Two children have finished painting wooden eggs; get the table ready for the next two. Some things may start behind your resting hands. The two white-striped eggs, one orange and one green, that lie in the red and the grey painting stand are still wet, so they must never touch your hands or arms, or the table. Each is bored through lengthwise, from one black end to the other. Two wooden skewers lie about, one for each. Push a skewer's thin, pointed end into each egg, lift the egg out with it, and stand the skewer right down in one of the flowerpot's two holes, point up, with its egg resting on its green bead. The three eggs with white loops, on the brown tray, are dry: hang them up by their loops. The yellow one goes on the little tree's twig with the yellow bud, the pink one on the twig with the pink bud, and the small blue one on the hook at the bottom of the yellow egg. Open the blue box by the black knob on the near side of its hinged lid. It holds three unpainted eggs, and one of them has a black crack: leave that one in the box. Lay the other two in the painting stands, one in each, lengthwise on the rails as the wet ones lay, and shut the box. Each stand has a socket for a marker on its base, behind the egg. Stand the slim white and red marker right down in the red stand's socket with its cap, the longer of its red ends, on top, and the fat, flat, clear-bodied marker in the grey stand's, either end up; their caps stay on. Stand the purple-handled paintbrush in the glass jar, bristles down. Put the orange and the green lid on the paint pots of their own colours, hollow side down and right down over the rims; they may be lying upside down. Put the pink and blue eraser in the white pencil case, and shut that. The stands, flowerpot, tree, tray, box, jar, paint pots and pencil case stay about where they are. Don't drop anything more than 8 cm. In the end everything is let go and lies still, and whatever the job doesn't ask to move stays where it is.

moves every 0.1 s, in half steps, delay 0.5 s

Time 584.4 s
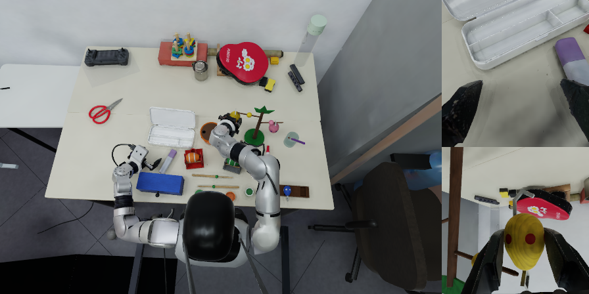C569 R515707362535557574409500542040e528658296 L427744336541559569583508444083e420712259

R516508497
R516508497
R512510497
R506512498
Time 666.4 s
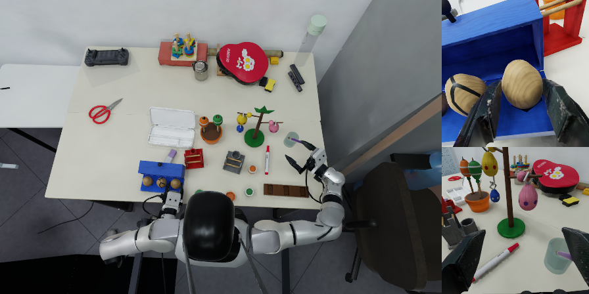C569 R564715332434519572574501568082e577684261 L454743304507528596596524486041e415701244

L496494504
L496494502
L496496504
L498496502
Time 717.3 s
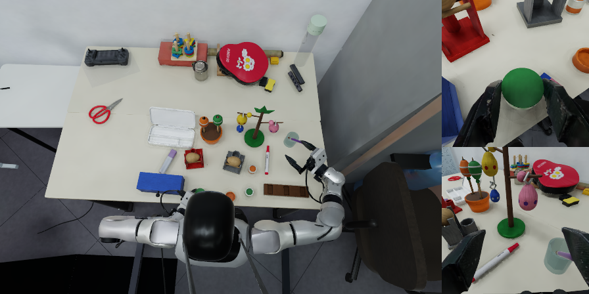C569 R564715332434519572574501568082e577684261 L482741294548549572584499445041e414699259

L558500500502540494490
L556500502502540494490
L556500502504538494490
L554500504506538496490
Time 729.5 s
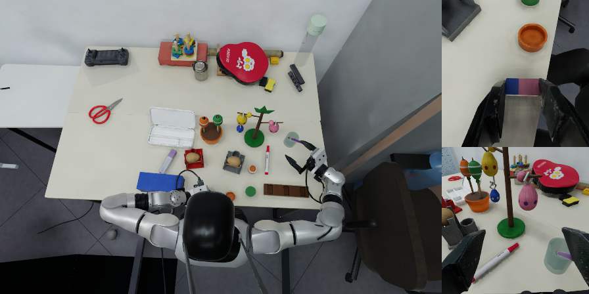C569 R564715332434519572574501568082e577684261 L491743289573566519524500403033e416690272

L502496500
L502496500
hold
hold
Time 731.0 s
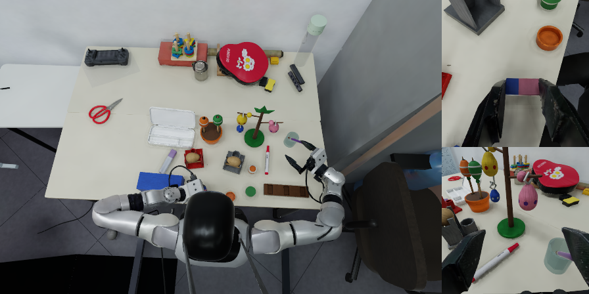C569 R564715332434519572574501568082e577684261 L484739295570566526535499406033e414682268

L451478546500474498490
L446480552500472500490
L453484546500476500490
L449486550498474500490
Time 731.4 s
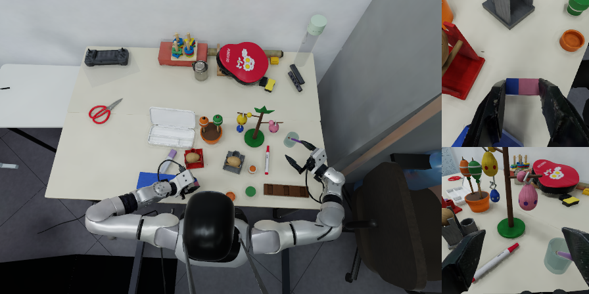C569 R564715332434519572574501568082e577684261 L475734303566567535549497413033e414675263

L442488556498470502490
L446488552500474504490
L446492556500472504490
L444496562500470502490
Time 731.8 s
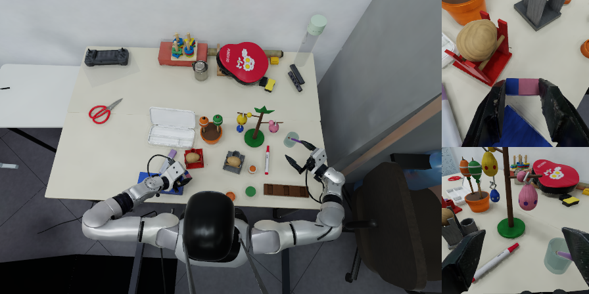C569 R564715332434519572574501568082e577684261 L468730310561567543561496421033e415670260

L448496560500470502490
L448502564502468504490
L447506572502464504490
L451506568502468504490
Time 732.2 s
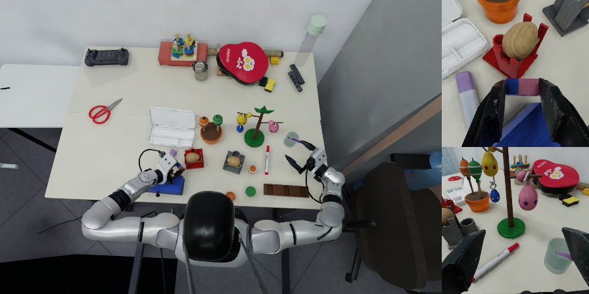C569 R564715332434519572574501568082e577684261 L460729317554567550571495430033e415670260

L451510570504466506490
L453516576504462506490
L463512565504468504490
L460512561504468504490
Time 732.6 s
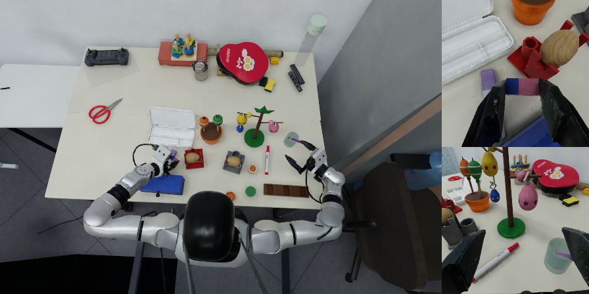C569 R564715332434519572574501568082e577684261 L453730328544568558583495444033e415674264

L462512557506468504490
L470512556506470504490
L473504542506476504490
L475500538506480502490
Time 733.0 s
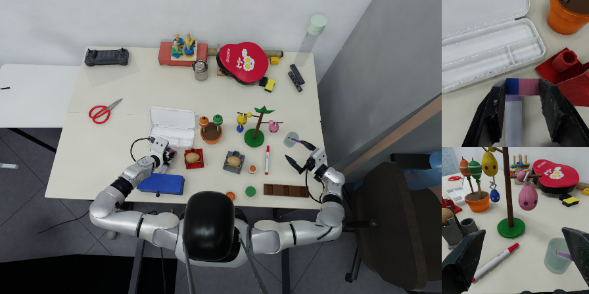C569 R564715332434519572574501568082e577684261 L449733337533569565590496458033e415679269

L476502534504480502490e507526512
L482502531504482500490e507528512
L482494529506484502490
L478488530508486503490
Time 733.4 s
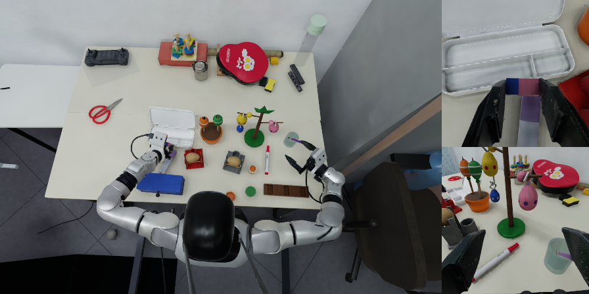C569 R564715332434519572574501568082e577684261 L445738345522569569596498472033e416685274

L482494527506486504490
L484494525506488502490
L484492525506488502490
L485488521506492502490
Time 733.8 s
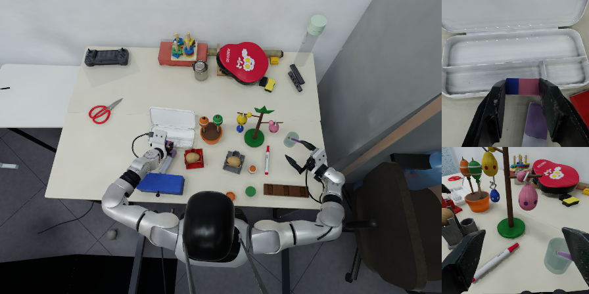C569 R564715332434519572574501568082e577684261 L443741349515569571598497481033e417689277

L489486517504494502490
L491484515504496500490
L493486513
L495488510
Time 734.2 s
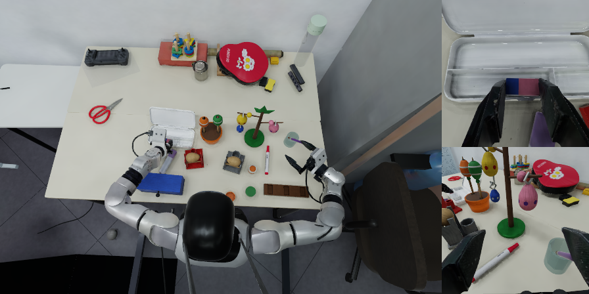C569 R564715332434519572574501568082e577684261 L442742351510568572599499487033e418691278

L495488510
L497488508
L498492506
L498496502
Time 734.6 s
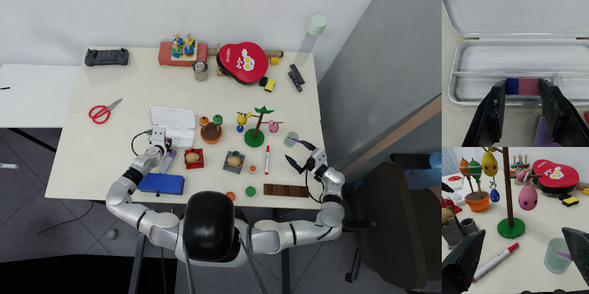C569 R564715332434519572574501568082e577684261 L441742353508568573599499490033e419692279

hold
hold
hold
L498512500
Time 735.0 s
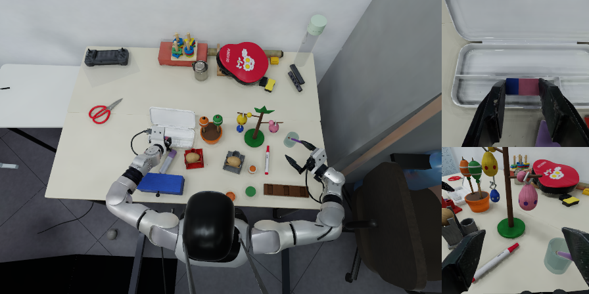C569 R564715332434519572574501568082e577684261 L440741354508567574600499490033e419692279

L498522500
L498524500
L498524498
L498524496
L500524496
L498522496498500502490
L498522496
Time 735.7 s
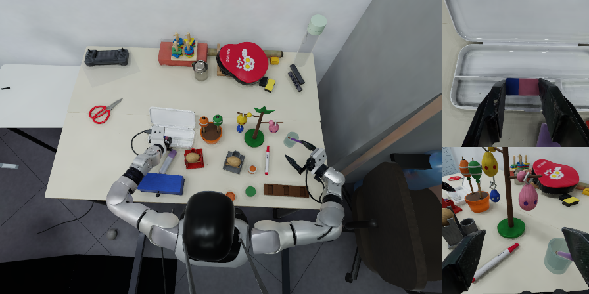C569 R564715332434519572574501568082e577684261 L440742354507567574600499491033e419693279

L498524496
L500520496
L500512496498500502514
L500508496498500502512
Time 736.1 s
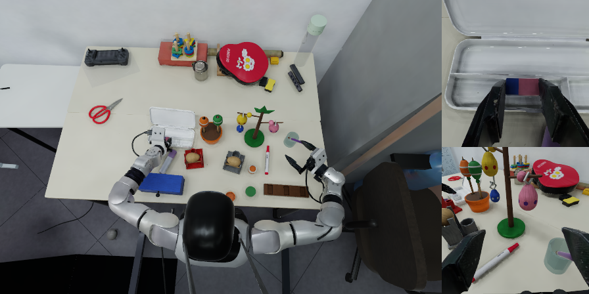C569 R564715332434519572574501568082e577684261 L440745354507567574600499491033e419694279

L502508496498500500510
L502508496
L502508496
L500506496
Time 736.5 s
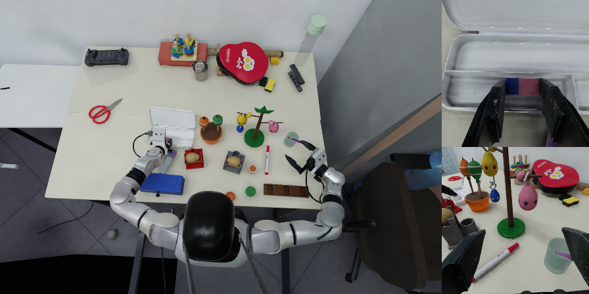C569 R564715332434519572574501568082e577684261 L440747355507567574600499492034e420696280

L500504496
L500504498
hold
hold
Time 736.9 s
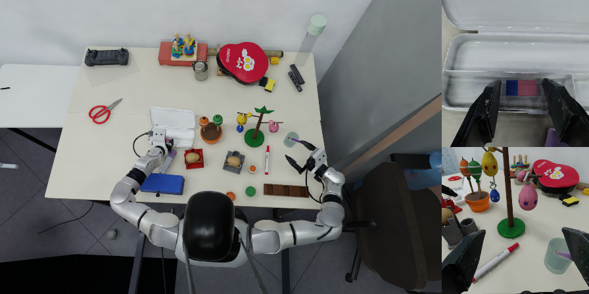C569 R564715332434519572574501568082e577684261 L440747354507567574600499492044e420696280

hold
hold
hold
L500486494
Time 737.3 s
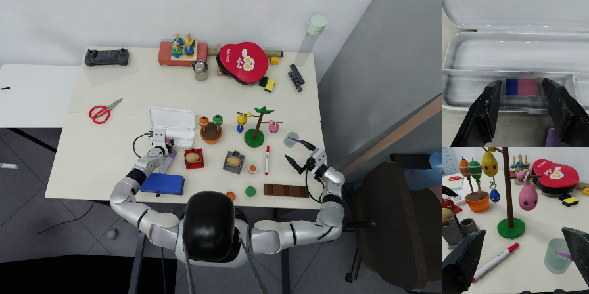C569 R564715332434519572574501568082e577684261 L440748354507567574600499492044e420695280

L499468488
L501454486
L503444492
L507452510507510510495
L506460522510520521495
L502470530510524531490
L496480528509524535493
L496482528509524537490
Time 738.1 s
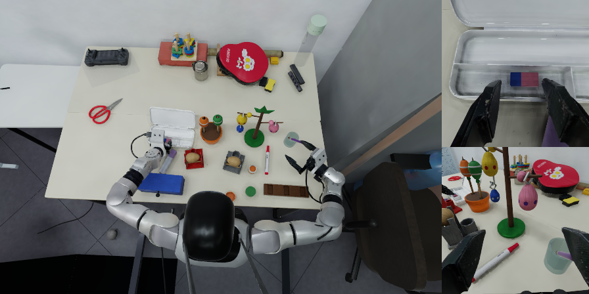C569 R564715332434519572574501568082e577684261 L439743351506569572600501492044e419692278

L494480529511526537493
L494478529511526537490
L494478529511526535494
L496478528511526535500
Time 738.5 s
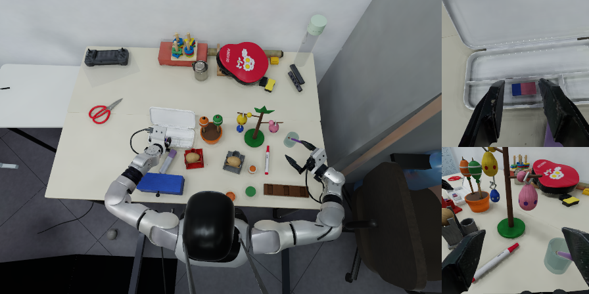C569 R564715332434519572574501568082e577684261 L440739354506567574597512481035e419690279

L494478529511526535500
L496476530511526535500
L498474532513528535500
L498476530513528535500
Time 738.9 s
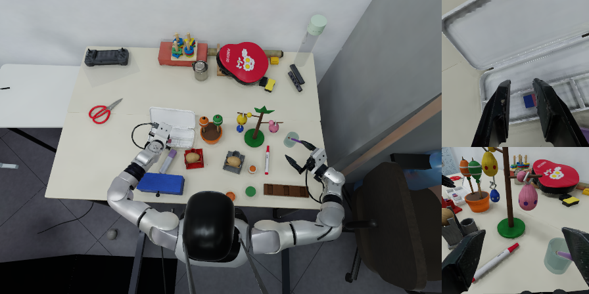C569 R564715332434519572574501568082e577684261 L440737358504564576589533468023e420689282

L498474530513528535500
L498474530513528535500
L500474532513528535500e509504509
L500474532513528535500
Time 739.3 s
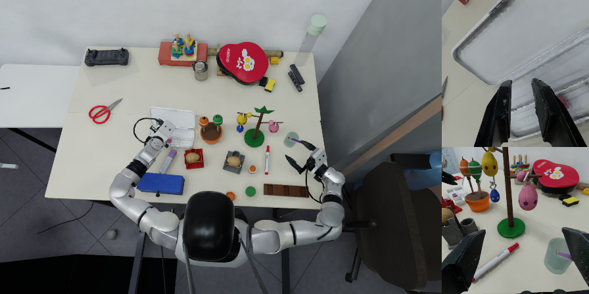C569 R564715332434519572574501568082e577684261 L439735362503562579574551457021e422688284

L500468532515528535500
L496468532515526535500
L500472530513528535500
L502474530513528535500
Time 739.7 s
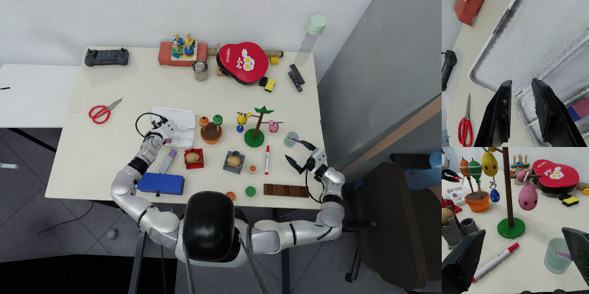C569 R564715332434519572574501568082e577684261 L438733366504559581554567449021e423688286

L500472530513528535500
L500472528511528535500
L500472528511526535500
L499480520508518524500
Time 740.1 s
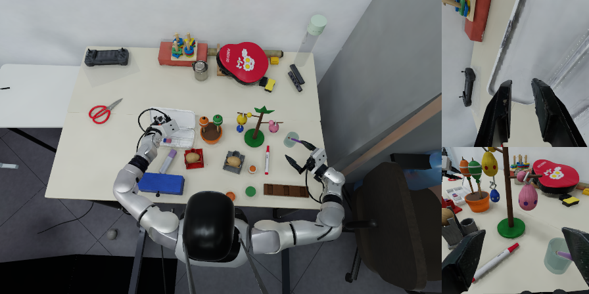C569 R564715332434519572574501568082e577684261 L438731371506555584528580446021e425688288

L501486512505510512500
L500486506
L502486506
L502486506
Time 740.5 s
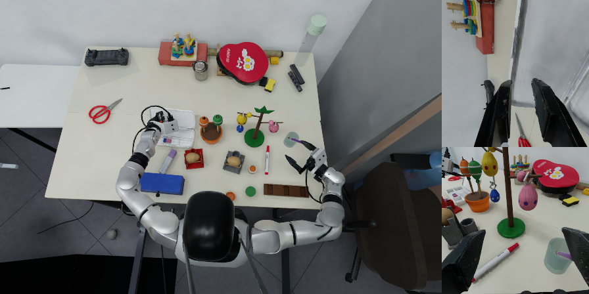C569 R564715332434519572574501568082e577684261 L437728374508552585505585448021e426688290

L502486506
L502488504
L502492502
hold
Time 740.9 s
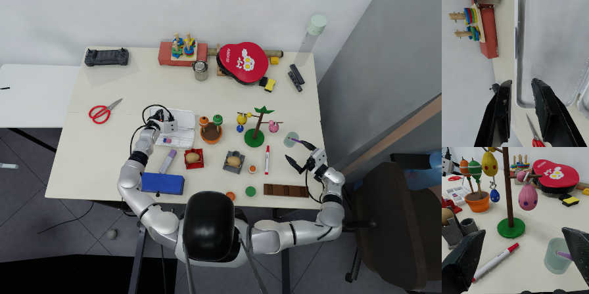C569 R564715332434519572574501568082e577684261 L437728376509551585496586449021e427688291

hold
hold
hold
L499508510
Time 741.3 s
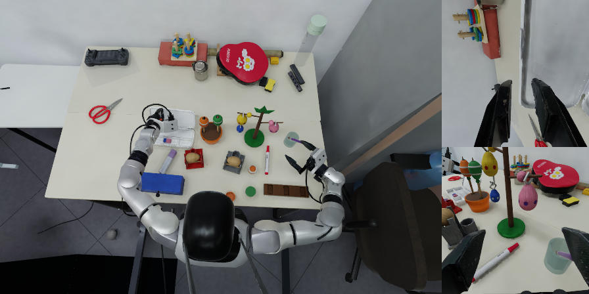C569 R564715332434519572574501568082e577684261 L437726376510550586495586450021e428687291

L499516520502498500500
L500518524
L496516522
L493514517
L495512510
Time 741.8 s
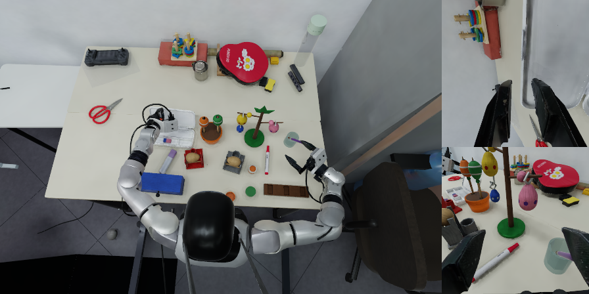C569 R564715332434519572574501568082e577684261 L438726377510550586495587450021e429688292

L494508504498500500479
L498506500498500500479
L500504500498500500492
hold
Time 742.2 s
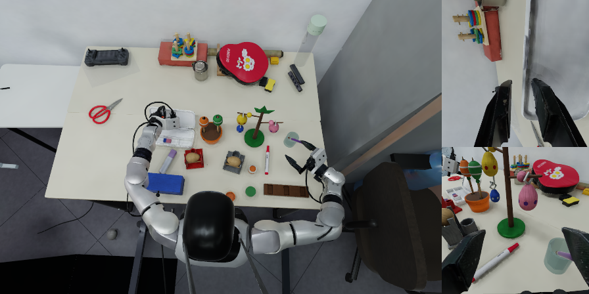C569 R564715332434519572574501568082e577684261 L439728380510549587496587451021e432690295

hold
hold
L499498488514500499497
L498492476528500498497
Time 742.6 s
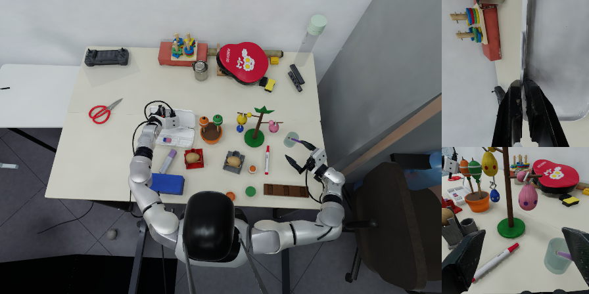C569 R564715332434519572574501568082e577684261 L438729381509549586496587451005e434691296

L500488468538500495497
L504488468538500495497
L506490468540502495497
L504492466540502495497
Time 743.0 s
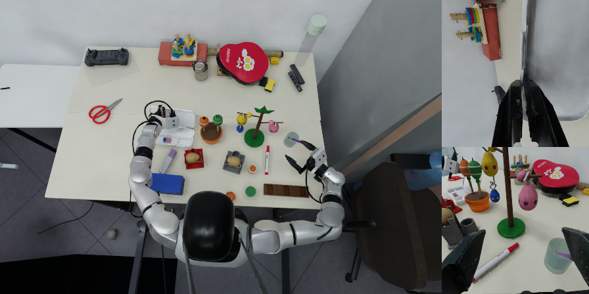C569 R564715332434519572574501568082e577684261 L438729381509549587496587451004e433691295

L504496478526502496514
L505498488510500497513
L504500496502500498510
hold
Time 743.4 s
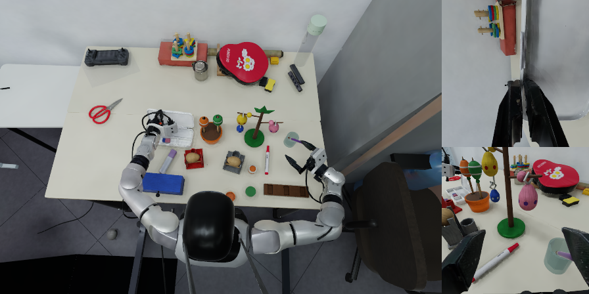C569 R564715332434519572574501568082e577684261 L436727377509529595498596471004e427692290

L496498500
hold
L496508500486500501510
L498518498468500504510
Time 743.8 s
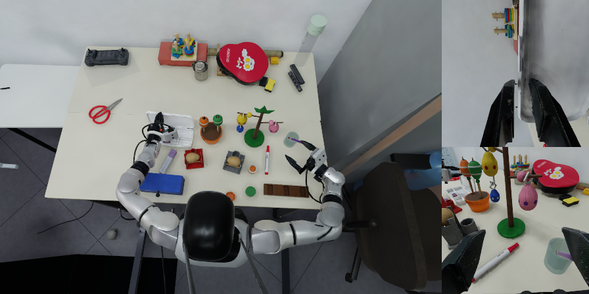C569 R564715332434519572574501568082e577684261 L437727373510516598499599484016e425694287

L502516500456502505506
L502512500454500505500
L502514500452500505500
L502514500452500505500
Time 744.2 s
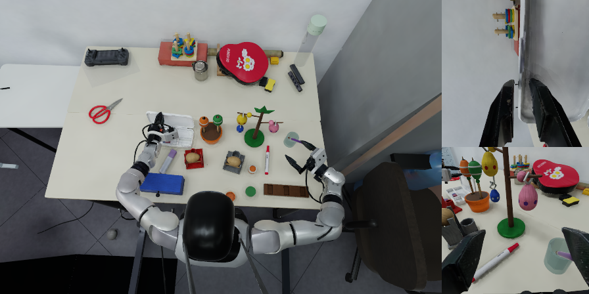C569 R564715332434519572574501568082e577684261 L437727373510516598499599484018e425693287

L498514500452500505500
L502516500452500503500
L498514494464500503495
L495508488476500502495
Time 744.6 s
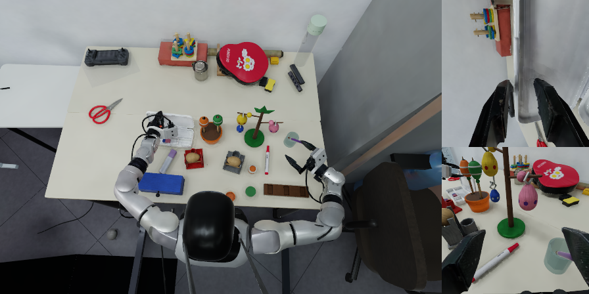C569 R564715332434519572574501568082e577684261 L437728373510539592496592461026e425689288

L492504478478500504493
L496502472474500504495
L497504464468500504500
L499506458466500504500
